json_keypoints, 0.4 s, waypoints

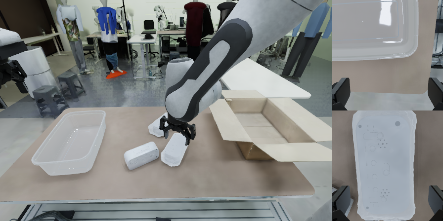R 363 -97 93, -1 0 -100, -47 -88 0, 85. L 333 414 324, 2 0 -100, -100 -1 -2, 85. Camera -102 -39 556, 83 -3 -56, -4 -100 -1
{"right": {"points": [364.3, -97.5, 213.0, 387.6, -51.0, 92.8, 338.0, -143.5, 93.3]}, "left": {"points": [330.5, 414.1, 443.7, 280.5, 413.7, 322.6, 385.4, 414.9, 324.8]}}

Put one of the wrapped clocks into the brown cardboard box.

{"right": {"points": [377.9, -99.1, 199.6, 401.0, -52.2, 79.5, 354.5, -146.2, 79.7]}}
